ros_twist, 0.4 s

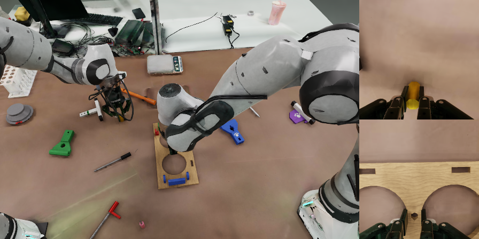R 299 -14 14, 0 0 -100, -100 -4 0, 23. L 491 207 20, -26 -9 -96, 32 -95 0, 20. Camera -202 3 857, 62 -6 -79, -10 -99 0

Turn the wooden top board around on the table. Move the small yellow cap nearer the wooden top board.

right_twist: {linear: {x: -0.001, y: -0.001, z: -0.001}, angular: {x: 0.01, y: 0.00, z: 0.01}}
right_gripper: {position: 0.041}
left_twist: {linear: {x: 0.001, y: 0.000, z: -0.001}, angular: {x: 0.00, y: 0.00, z: 0.00}}
left_gripper: {position: 0.037}
